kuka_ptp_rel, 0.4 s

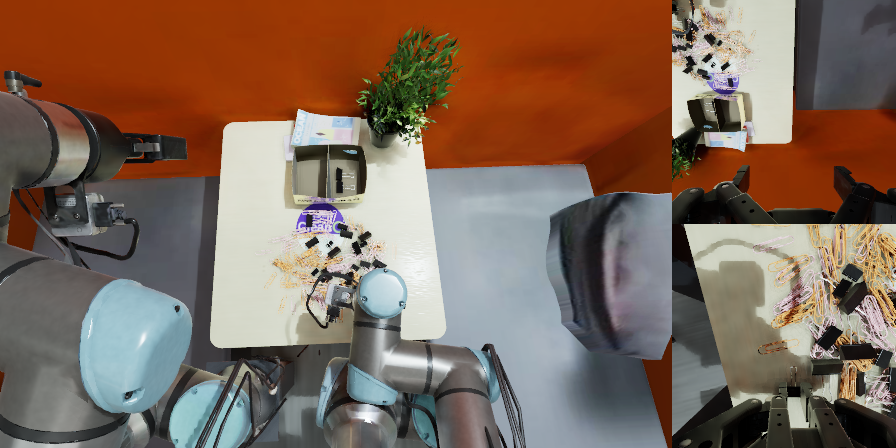R joints 81 -128 163 -125 -90 95, 181 -84 15, 0 0 -100, 97 -25 0, 18. L joints 72 -126 112 -102 -82 -15, 372 244 423, 47 -1 -88, 2 100 0, 88. Camera 109 -3 871, 31 -3 -95, -4 -100 2

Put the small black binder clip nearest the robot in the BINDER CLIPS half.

R: PTP_REL {A1 0.48, A2 -4.01, A3 -5.10, A4 9.06, A5 0.00, A6 0.30}
R: GRIP(0.0)
